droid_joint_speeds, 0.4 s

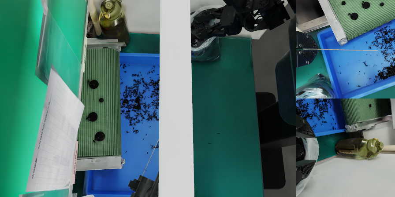R joints 70 -17 1 -143 -24 13 -28, 191 -284 256, 71 -20 -67, -27 -96 -1, 46. L joints -124 67 -144 -141 9 43 -40, 368 239 336, 25 -8 -97, -88 39 -26, 1. Camera 345 203 1122, 0 -25 -97, -100 -2 0

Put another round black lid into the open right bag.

[0.12, -0.12, -0.05, -0.19, -0.09, 0.03, -0.11, 0.55, 0.00, 0.00, 0.00, 0.00, 0.00, 0.00, 0.00, 1.00]
